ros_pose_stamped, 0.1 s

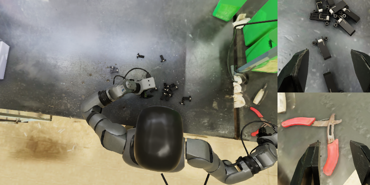R 116 -536 45, 55 -52 -65, -69 -72 -1, 39. L 249 26 41, 19 -68 -71, -95 -30 2, 58. Camera 34 57 813, 24 4 -97, 13 -99 0
right_pose: {position: {x: 0.1157, y: -0.5361, z: 0.0452}, orientation: {x: 0.842, y: -0.341, z: 0.391, w: 0.152}}
right_gripper: {position: 0.0393}
left_pose: {position: {x: 0.2488, y: 0.0262, z: 0.0408}, orientation: {x: 0.747, y: -0.545, z: 0.301, w: 0.235}}
left_gripper: {position: 0.0575}

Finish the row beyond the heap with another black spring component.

right_pose: {position: {x: 0.1158, y: -0.5363, z: 0.0454}, orientation: {x: 0.842, y: -0.340, z: 0.391, w: 0.153}}
right_gripper: {position: 0.0402}
left_pose: {position: {x: 0.2505, y: 0.0277, z: 0.0406}, orientation: {x: 0.749, y: -0.543, z: 0.303, w: 0.231}}
left_gripper: {position: 0.0584}
